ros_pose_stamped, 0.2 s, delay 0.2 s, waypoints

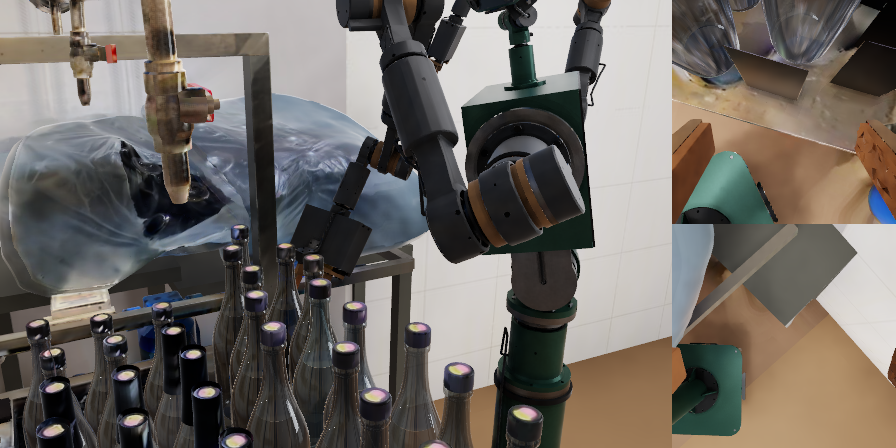R 327 -492 449, 37 3 -93, 2 -100 -2, 72. L 397 181 137, 26 48 -84, 89 -46 1, 51. Base. Head 34 40. Camera -1 1135 606, 32 -89 -31, -94 -34 0
right_pose: {position: {x: 0.3266, y: -0.4924, z: 0.4485}, orientation: {x: -0.982, y: -0.008, z: -0.189, w: 0.012}}
right_gripper: {position: 0.0719}
left_pose: {position: {x: 0.3974, y: 0.1806, z: 0.1373}, orientation: {x: -0.820, y: -0.498, z: -0.244, w: 0.143}}
left_gripper: {position: 0.0509}
base: {forward: 0.0000, left: 0.0000, turn_left: 0.000}
head: {pan: 0.598, tilt: 0.699}

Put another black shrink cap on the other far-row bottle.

right_pose: {position: {x: 0.3264, y: -0.4925, z: 0.4479}, orientation: {x: -0.982, y: -0.008, z: -0.188, w: 0.013}}
left_pose: {position: {x: 0.4027, y: 0.1978, z: 0.1230}, orientation: {x: -0.818, y: -0.500, z: -0.244, w: 0.147}}
left_gripper: {position: 0.0511}
base: {forward: 0.0000, left: -0.0001, turn_left: 0.000}
head: {pan: 0.596, tilt: 0.699}
